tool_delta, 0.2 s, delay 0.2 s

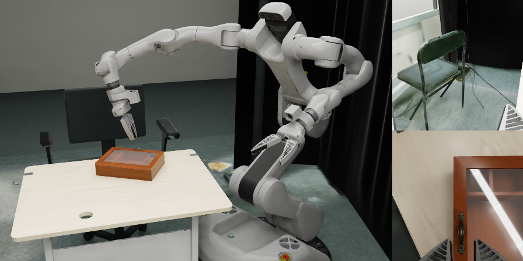R -292 716 1888, 30 95 -7, -22 0 -98, 23. L 253 615 1419, -70 37 -61, -65 3 76, 119. Base. Camera 847, 0 34 94, 100 0 0

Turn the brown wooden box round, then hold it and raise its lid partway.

R500496528500500501499 L500500500 B500500500
